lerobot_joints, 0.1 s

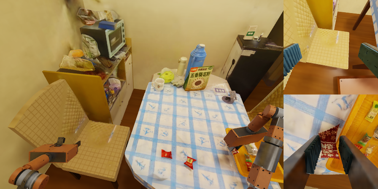R joints 122 -80 -65 -96 -7 129 -41, 395 -474 118, 0 1 -100, 18 -98 -1, 27. L joints -68 -85 109 -138 17 71 -17, 409 380 127, 73 -1 -68, -1 -100 0, 88. Torso joints 196. Base. Camera 60 2 791, 74 0 -67, 0 -100 0
{"right_j1.pos": 121.8, "right_j2.pos": -80.4, "right_j3.pos": -64.9, "right_j4.pos": -96.3, "right_j5.pos": -6.5, "right_j6.pos": 129.0, "right_j7.pos": -41.0, "right_grip.pos": 31, "left_j1.pos": -68.5, "left_j2.pos": -85.4, "left_j3.pos": 109.2, "left_j4.pos": -137.9, "left_j5.pos": 16.5, "left_j6.pos": 71.1, "left_j7.pos": -16.9, "left_grip.pos": 100, "t1.pos": 196.0, "forward.pos": 0.0, "left.pos": 0.0, "turn_left.pos": 0.0}

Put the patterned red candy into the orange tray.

{"right_j1.pos": 120.9, "right_j2.pos": -79.4, "right_j3.pos": -63.5, "right_j4.pos": -95.5, "right_j5.pos": -5.1, "right_j6.pos": 127.9, "right_j7.pos": -39.9, "right_grip.pos": 23, "left_j1.pos": -68.5, "left_j2.pos": -85.4, "left_j3.pos": 109.2, "left_j4.pos": -137.9, "left_j5.pos": 16.5, "left_j6.pos": 71.1, "left_j7.pos": -16.9, "left_grip.pos": 100, "t1.pos": 196.0, "forward.pos": 0.0, "left.pos": 0.1, "turn_left.pos": 0.1}
